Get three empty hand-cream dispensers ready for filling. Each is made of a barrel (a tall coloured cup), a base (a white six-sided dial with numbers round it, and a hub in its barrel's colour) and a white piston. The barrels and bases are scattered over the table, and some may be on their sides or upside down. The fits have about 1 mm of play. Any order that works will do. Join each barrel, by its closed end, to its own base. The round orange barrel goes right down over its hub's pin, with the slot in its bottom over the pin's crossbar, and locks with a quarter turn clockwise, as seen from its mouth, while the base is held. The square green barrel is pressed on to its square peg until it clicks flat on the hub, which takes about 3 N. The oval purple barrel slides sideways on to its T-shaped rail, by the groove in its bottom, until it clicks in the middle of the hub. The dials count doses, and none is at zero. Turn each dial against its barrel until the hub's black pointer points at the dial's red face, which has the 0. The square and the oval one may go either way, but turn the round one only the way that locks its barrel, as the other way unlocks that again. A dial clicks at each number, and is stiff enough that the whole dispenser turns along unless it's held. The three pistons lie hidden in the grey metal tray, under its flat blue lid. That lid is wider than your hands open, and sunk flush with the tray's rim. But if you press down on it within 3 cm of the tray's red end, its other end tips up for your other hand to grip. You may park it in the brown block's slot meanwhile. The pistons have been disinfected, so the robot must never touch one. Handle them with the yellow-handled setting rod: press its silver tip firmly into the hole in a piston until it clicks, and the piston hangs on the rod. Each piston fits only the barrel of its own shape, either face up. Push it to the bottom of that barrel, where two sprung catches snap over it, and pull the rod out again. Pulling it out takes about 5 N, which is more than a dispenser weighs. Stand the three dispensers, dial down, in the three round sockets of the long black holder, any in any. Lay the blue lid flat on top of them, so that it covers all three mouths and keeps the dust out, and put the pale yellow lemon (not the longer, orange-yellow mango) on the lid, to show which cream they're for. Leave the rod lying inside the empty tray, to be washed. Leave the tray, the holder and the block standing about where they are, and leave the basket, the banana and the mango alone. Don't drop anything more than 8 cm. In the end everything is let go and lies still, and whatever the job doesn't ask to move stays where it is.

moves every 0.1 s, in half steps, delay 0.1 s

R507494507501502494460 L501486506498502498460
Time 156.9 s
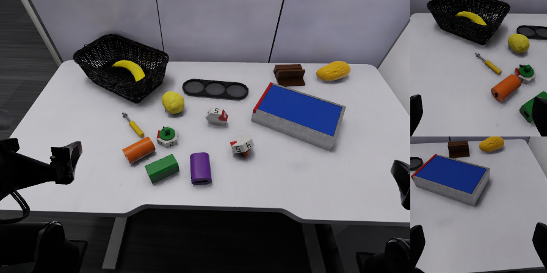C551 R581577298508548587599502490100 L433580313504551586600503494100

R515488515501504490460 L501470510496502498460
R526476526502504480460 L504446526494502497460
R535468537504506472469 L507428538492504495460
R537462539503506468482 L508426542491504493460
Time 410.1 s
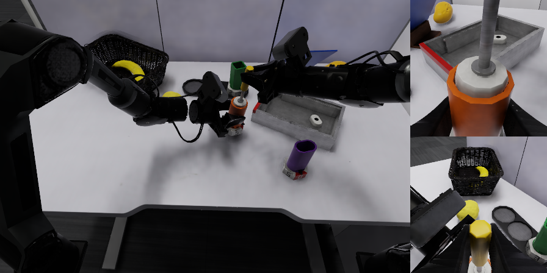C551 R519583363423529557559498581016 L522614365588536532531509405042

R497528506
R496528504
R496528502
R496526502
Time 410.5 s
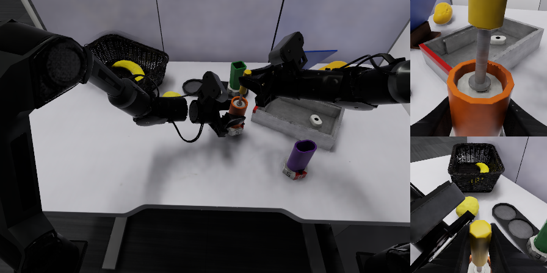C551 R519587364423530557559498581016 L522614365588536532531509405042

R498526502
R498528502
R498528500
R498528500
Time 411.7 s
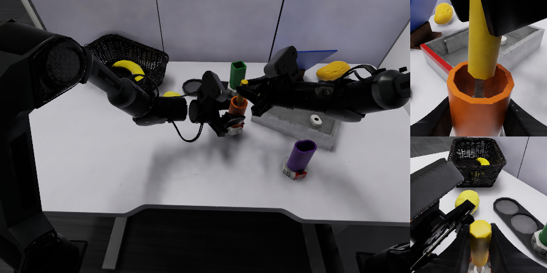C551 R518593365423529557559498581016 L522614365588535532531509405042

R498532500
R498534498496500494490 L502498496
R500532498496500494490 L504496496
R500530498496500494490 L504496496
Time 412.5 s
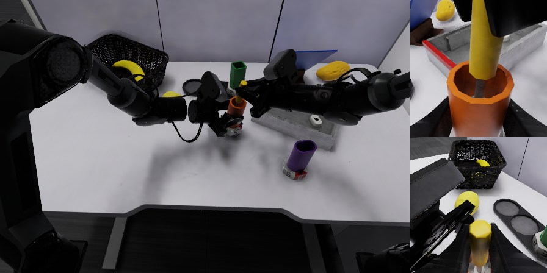C551 R518594365422527557559498581016 L521615365587537533532509406042

R500500500500500500490 L504490496
R500500500 L504490498
L504490498
L504490498
R500490498 L504490498
R504476496498500498490 L504492498
R507452493496502496490 L504492498
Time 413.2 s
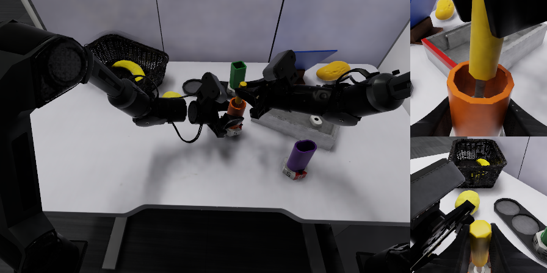C551 R517594365422527557559498581016 L522615365587536533532508406042

R509432491496502494490
R509418489502500502490 L496508504
R511408487511500509490 L489522509499496508490
R509412487513500515490 L485530513497494510490
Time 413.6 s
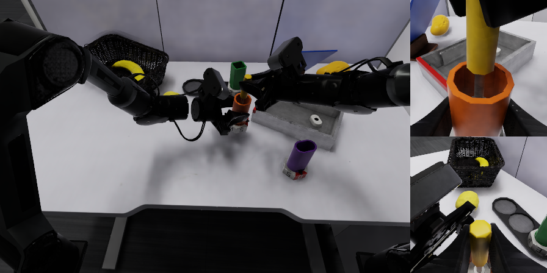C551 R520587363424531557560497580016 L525608363591529530529509405042

R507414487516498519490 L481540516495492512490
R501430490513498517490 L481546514493492515490
R499458494507498511490 L489526507497496506490
R500476496503500508490 L494506503
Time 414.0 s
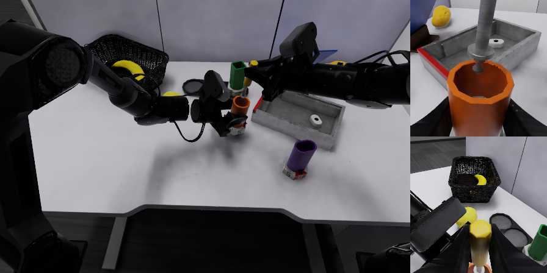C551 R521578362423523559560496580016 L523613364588535532531509405042

R500480496 L498496500
R500480496 L502492500
R500480496 L504492498
R500484498 L502494500
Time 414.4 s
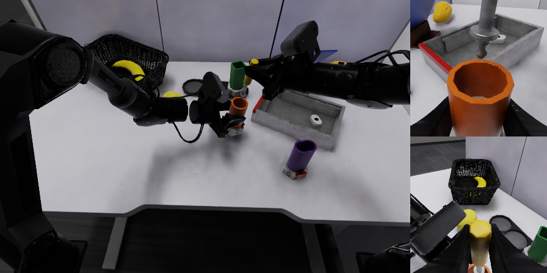C551 R521577362422522559560496580016 L522614364588536532531509405042

R500490498 L500496500
R500494500
hold
hold
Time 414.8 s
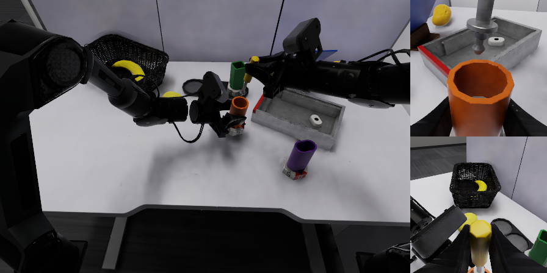C551 R521576361422521559560497580016 L523614364588535532530509405042

hold
R514504501500504498490 L490502497496496502490
R528510502500508496490 L477504492494494504490
R552522500496516496490 L454508482489490507490
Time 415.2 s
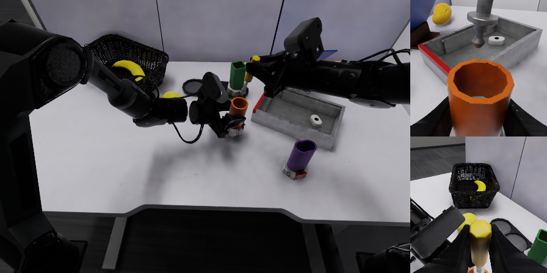C551 R522575362423520560561497579016 L522614364588536532531508405042

R570534498494522495490 L438508477487486507490
R566532498494522495490 L442506479487486507490
R570534494493522493490 L442504483487486507490
R576538492493526491490 L439500487485482507490
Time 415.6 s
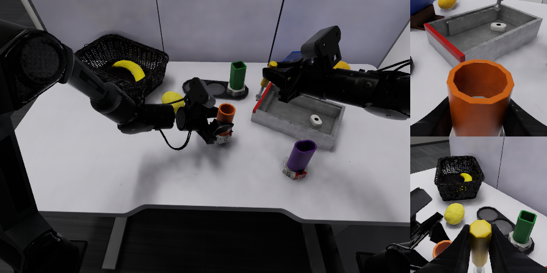C551 R532579361429523567569499573016 L513616360584541535537503407042

R575540490493526491490 L441498489484482505490
R577544485491528491490 L448488506488482505490
R579544481491528491490 L458478526494480503490
R575544480491526491490 L465474533496480502490
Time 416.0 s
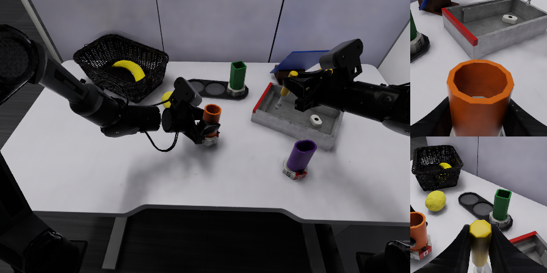C551 R544584359441527576579500562016 L504615359580545540546497412042

R570544478489526491490 L472462545500480500490
R568544474489524491490 L475452558500480498490
R568546470489526493490 L478442570504478496490
R548536478491518493490 L485452558504484498490
